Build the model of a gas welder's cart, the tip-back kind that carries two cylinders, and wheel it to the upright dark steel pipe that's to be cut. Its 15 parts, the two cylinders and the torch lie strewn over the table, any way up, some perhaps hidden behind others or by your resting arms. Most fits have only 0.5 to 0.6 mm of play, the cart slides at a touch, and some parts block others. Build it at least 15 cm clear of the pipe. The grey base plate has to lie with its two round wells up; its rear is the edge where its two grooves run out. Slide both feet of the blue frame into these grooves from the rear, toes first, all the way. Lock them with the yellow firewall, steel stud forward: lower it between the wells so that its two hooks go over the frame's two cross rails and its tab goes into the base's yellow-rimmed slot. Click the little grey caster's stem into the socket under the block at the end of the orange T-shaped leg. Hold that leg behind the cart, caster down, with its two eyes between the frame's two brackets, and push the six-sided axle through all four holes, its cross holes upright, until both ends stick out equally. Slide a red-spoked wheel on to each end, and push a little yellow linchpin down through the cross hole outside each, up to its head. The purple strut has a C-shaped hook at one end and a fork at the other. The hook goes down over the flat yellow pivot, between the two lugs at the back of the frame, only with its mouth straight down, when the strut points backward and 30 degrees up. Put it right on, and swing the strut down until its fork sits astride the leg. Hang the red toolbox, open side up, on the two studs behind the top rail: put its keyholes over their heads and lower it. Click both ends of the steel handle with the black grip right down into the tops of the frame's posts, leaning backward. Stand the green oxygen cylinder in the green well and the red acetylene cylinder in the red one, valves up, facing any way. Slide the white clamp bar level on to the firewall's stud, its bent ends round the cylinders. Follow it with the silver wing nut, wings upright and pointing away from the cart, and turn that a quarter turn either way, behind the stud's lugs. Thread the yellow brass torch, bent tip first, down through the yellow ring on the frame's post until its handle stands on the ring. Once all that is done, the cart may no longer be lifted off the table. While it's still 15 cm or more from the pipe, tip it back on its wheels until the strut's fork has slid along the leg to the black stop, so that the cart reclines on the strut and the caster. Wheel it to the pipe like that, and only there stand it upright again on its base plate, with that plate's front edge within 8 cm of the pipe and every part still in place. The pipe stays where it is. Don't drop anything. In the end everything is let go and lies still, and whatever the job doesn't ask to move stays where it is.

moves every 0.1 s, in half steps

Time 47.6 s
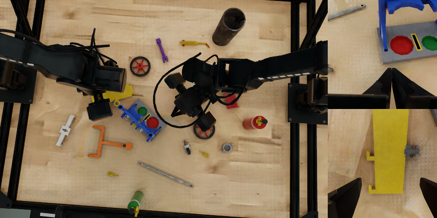C583 R452680284502600496527496404064 L505680266438564455441499580000

R500504500
hold
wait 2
R500518498
R500530498
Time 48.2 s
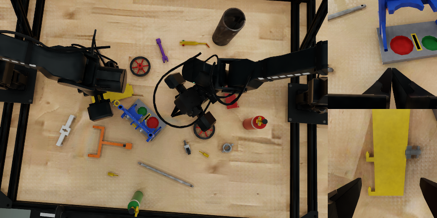C583 R452681284502600496527496404064 L505680266438564455441499580000

R498528498
R498522498
R498522498
R496522498
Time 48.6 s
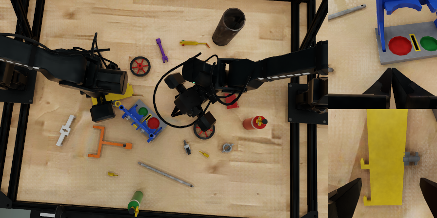C583 R454684283506600495527493404064 L505680266438564455441499580000

R490522501
R490516501
R490516503
R490518503
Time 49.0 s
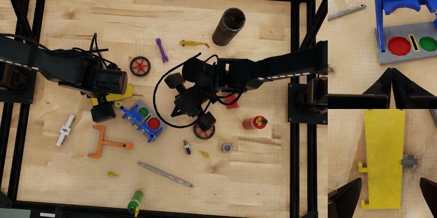C583 R455684283508600494527492404064 L505680266438564455441499580000

R490520501
R490522501
R488522503500500506500
R484518505501500508460
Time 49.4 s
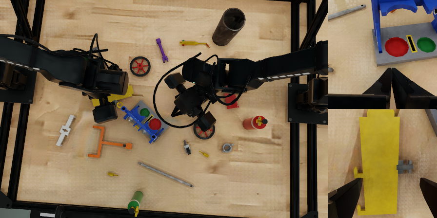C583 R456685282510599492527490404058 L505680266438564455441499580000

R482516505503500508460
R473524510507500514460
R480516507505500510468
R484512505503500508480
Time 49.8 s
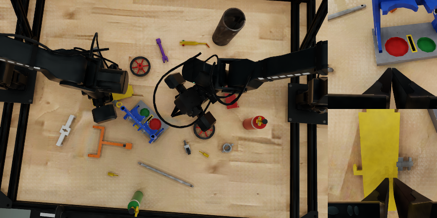C583 R455685282509599491527489404002 L505680266438564455441499580000

R479520509507498510500
R483514509507498508500
R479518513511500509500
R483512509506500506500
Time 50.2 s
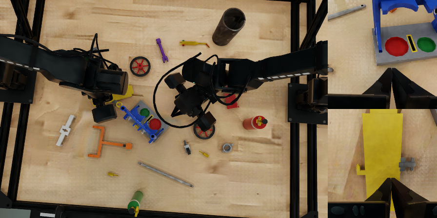C583 R455685282508599494527492404000 L505680266438564455441499580000

R488508503
R488510503
R488510503
R488510503
R488510503502500506500
R488510503502500506500
R490510501
